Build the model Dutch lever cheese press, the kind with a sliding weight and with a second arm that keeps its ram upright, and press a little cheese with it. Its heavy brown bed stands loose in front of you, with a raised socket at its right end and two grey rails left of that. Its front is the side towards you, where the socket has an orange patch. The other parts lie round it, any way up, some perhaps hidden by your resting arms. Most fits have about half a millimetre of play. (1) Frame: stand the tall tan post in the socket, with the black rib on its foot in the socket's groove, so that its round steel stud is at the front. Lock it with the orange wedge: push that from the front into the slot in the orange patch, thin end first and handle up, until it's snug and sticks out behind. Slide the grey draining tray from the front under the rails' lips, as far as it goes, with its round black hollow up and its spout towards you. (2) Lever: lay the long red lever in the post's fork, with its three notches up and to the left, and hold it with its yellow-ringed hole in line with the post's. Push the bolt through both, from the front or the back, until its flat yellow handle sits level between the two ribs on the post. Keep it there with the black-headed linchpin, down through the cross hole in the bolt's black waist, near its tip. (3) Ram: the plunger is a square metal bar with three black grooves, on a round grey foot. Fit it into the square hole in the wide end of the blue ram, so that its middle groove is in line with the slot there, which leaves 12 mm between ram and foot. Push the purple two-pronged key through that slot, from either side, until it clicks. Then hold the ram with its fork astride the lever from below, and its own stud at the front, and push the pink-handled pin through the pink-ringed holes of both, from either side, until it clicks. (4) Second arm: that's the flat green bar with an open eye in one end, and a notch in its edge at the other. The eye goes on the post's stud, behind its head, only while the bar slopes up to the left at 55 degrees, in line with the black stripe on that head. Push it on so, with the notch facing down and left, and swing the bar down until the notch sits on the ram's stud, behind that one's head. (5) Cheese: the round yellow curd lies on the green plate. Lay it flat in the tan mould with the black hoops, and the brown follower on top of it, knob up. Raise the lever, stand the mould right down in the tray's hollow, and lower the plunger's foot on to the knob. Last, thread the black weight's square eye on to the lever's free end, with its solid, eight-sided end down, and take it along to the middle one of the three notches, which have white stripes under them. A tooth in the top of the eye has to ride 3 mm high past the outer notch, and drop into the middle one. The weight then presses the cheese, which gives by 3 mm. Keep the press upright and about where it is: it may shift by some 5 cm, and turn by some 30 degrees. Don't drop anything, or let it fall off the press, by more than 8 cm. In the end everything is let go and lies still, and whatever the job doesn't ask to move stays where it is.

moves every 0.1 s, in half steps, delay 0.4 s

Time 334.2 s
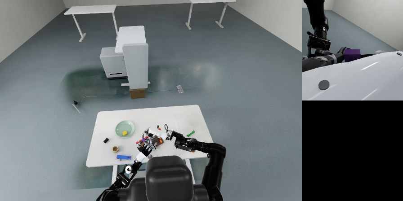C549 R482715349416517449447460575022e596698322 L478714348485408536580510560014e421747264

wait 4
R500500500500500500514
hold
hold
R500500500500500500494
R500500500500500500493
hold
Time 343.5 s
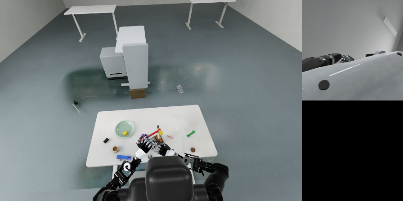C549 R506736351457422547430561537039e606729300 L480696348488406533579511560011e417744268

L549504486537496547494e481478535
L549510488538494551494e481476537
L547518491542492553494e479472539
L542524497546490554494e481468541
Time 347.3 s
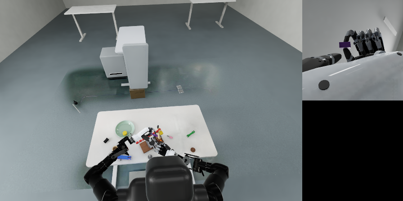C549 R506736351458422547430561537040e606729300 L502719357596510474528477593011e403721293

L502510500
L500510498
L500510498
L502512500
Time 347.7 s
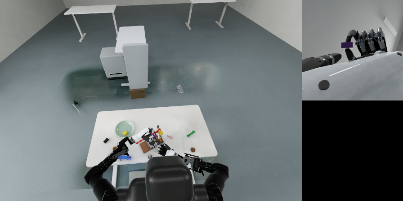C549 R506736351458422547430561537040e606729300 L502721357596510474528477593011e404722293

L502512500
L502510498
L502510498
L502510498
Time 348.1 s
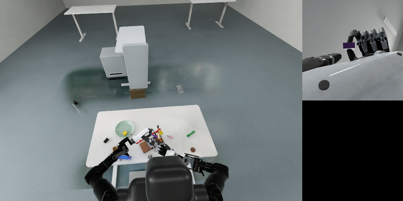C549 R506736351458422547430561537040e606729300 L502723357596510474528477593011e404722293

L500506500
hold
hold
hold
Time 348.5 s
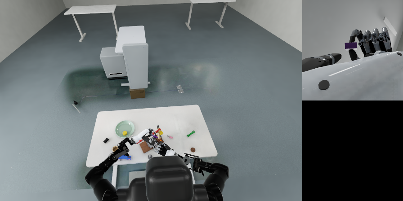C549 R506736351458422547430561537040e606729300 L502725357596510474528477593011e404723293

hold
R496494504504502498500
R491488507506502498500
R491484507
R491486507504500498500
R493488508504500498500
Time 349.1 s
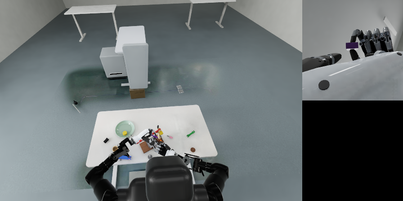C549 R506735352457422547430561538040e606729301 L502725357596510474528477593011e405723293

R496492504
R496494504
R496494506
R496492506
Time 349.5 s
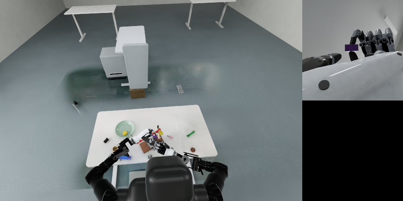C549 R504733353457421544431560540040e605728302 L502725357596510474528477593011e405723292

R496492504
R496492504
R496492504
R498492504
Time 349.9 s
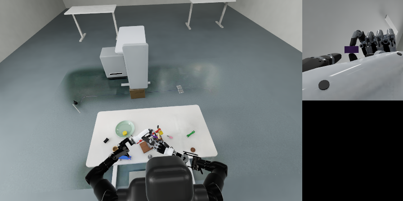C549 R504732354457421544431560540040e604728303 L502725357596510474528477593011e405723292

R498492504
R496494504
R498496504
R498494504
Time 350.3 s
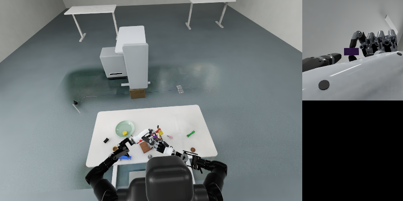C549 R503730355457421544431560540040e604728304 L502725357596510474528477593011e405723292

R498494504
R496494504
R496494504
R498494502
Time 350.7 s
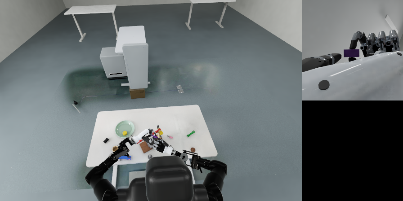C549 R502729356457421544431560540040e604727304 L502725357596510474528477593011e405723292

R500498500502500500488
R500500500502500500488
hold
hold
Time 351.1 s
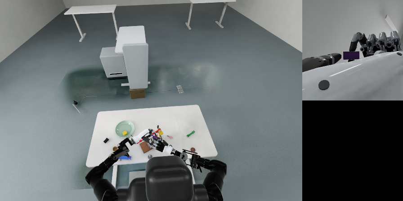C549 R501728356457421544431560540040e603727305 L502725357596510474528477593011e405723292

hold
hold
R500500500500500500495
R500500500500500500495
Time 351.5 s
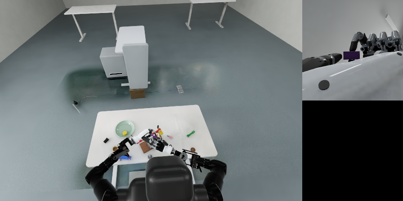C549 R501728356457421543431560541033e603727305 L502725357596510474528477593011e405723292

hold
hold
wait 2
R500500500500500500475
R500500500500500500475
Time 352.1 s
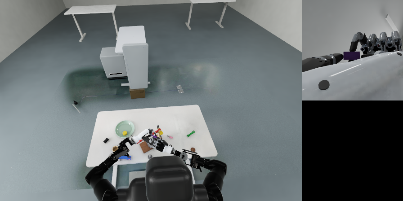C549 R501728356457421543431560541028e603727305 L502725357596510474528477593011e405723292

R500500500500500500483
R500500500500500500483
R500500500500500500483
hold
hold
